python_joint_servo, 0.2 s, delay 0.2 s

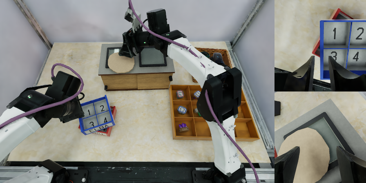R joints 28 132 123 -20 -38 -7, 509 65 206, 34 87 -37, 88 -43 -20, 65. L joints -23 66 54 -56 -21 -40, 226 249 137, 46 18 -87, 34 -94 -1, 25. Camera -5 -5 709, 50 2 -87, 0 -100 -2
right.servo_j([0.480, 2.296, 2.150, -0.342, -0.659, -0.121])
right.gripper.move(0.065)
left.servo_j([-0.406, 1.148, 0.938, -0.980, -0.363, -0.695])
left.gripper.move(0.025)

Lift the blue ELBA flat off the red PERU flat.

left.servo_j([-0.384, 1.170, 0.804, -0.801, -0.347, -0.671])
left.gripper.move(0.026)
